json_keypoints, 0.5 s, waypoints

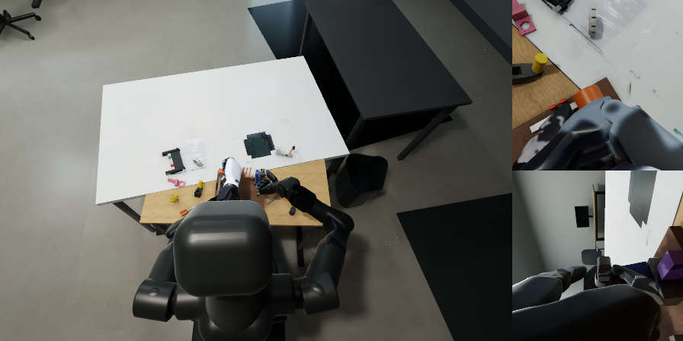R 515 -99 102, 92 39 -6, -7 0 -100, 26, tips -22 106 164, -24 153 181, -27 98 112, -46 102 113, -63 103 107. L 519 68 115, 34 40 -85, 82 -58 5, 58, tips 47 99 160, 49 177 163, 42 111 102, 62 113 95, 77 117 89. Camera -27 -37 1125, 47 -3 -88, -4 -100 2
{"right": {"points": [404.8, -146.2, 108.9, 516.4, -98.9, 124.6, 513.2, -98.8, 78.4], "thumb": [-22.3, 105.9, 163.9], "index": [-24.0, 152.9, 181.0], "middle": [-27.0, 97.6, 111.9], "ring": [-46.4, 102.4, 113.5], "little": [-63.5, 102.8, 107.1]}, "left": {"points": [479.2, 19.0, 217.5, 551.2, 45.2, 117.3, 487.8, 89.9, 113.6], "thumb": [47.5, 99.2, 159.5], "index": [49.3, 177.2, 162.6], "middle": [42.0, 110.9, 102.5], "ring": [61.7, 112.8, 95.1], "little": [77.4, 117.1, 89.0]}}

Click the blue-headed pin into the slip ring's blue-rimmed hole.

{"right": {"points": [372.0, -187.9, 108.1, 481.5, -137.4, 131.8, 480.9, -139.1, 78.4], "thumb": [-22.2, 106.4, 163.7], "index": [-24.1, 153.8, 181.1]}, "left": {"points": [486.3, 17.4, 264.5, 559.8, 33.9, 161.7, 488.8, 82.6, 154.9], "thumb": [47.5, 98.1, 159.6], "index": [49.2, 178.6, 162.4], "ring": [61.6, 112.9, 95.0]}}
